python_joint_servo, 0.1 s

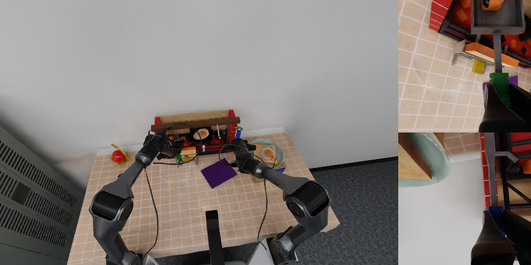R joints 26 93 -55 -85 32 -74, 434 -204 197, 85 -13 -51, 16 99 2, 18. L joints -24 104 -89 -5 51 -44, 410 94 188, 40 -26 -88, 28 -88 38, 18. Camera -121 14 939, 65 -4 -76, -10 -99 -3
right.servo_j([0.451, 1.624, -0.960, -1.484, 0.559, -1.297])
right.gripper.move(0.018)
left.servo_j([-0.421, 1.810, -1.549, -0.081, 0.898, -0.775])
left.gripper.move(0.018)

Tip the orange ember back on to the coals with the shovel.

right.gripper.move(0.000)
left.servo_j([-0.316, 1.779, -1.521, -0.398, 0.887, -0.624])
left.gripper.move(0.000)
